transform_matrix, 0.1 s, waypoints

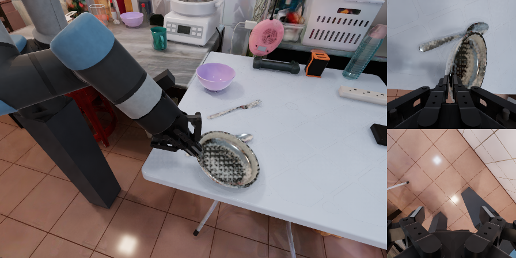R 324 -247 302, 0 -1 -100, -68 -74 1, 85. L 607 132 99, 53 17 -83, 78 29 56, 7. Camera 677 -130 439, -18 67 -72, 96 28 2
right matrix: 0.737 -0.676 -0.004 0.324 -0.676 -0.737 -0.006 -0.247 0.001 0.007 -1.000 0.302; gripper: 0.085
left matrix: -0.337 0.777 0.531 0.607 0.941 0.293 0.168 0.132 -0.025 0.557 -0.830 0.099; gripper: 0.007

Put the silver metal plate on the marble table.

left matrix: -0.341 0.778 0.528 0.606 0.940 0.295 0.172 0.137 -0.022 0.555 -0.831 0.113; gripper: 0.000
